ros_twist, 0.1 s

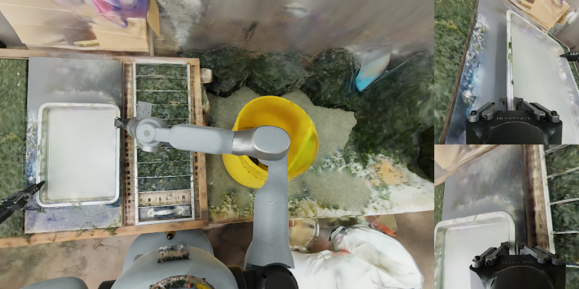R 571 206 224, 49 50 -72, 15 -86 -50, 13. L 348 472 147, 77 -48 -42, -18 -79 59, 13. Camera 134 13 1106, 35 -21 -91, -8 -98 19

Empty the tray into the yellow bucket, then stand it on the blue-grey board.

right_twist: {linear: {x: -0.016, y: 0.073, z: -0.038}, angular: {x: 0.00, y: -0.03, z: 0.00}}
right_gripper: {position: 0.000}
left_twist: {linear: {x: -0.017, y: 0.071, z: -0.039}, angular: {x: 0.01, y: 0.03, z: 0.00}}
left_gripper: {position: 0.000}
